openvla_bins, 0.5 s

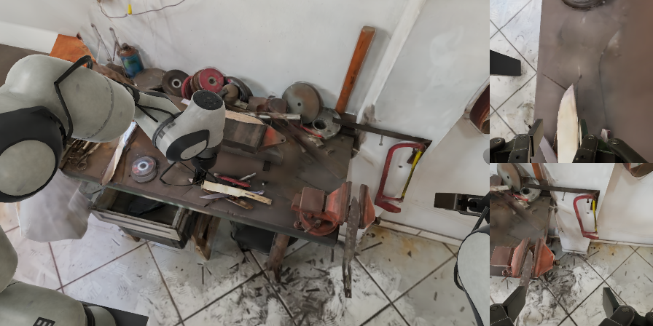R 413 81 619, 9 9 99, 98 15 -11, 88. L -134 52 1025, -15 54 83, 20 -80 56, 45. Camera 957, 0 -54 -84

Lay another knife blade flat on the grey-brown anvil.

128 128 128 128 128 128 255 126 134 137 128 128 128 132
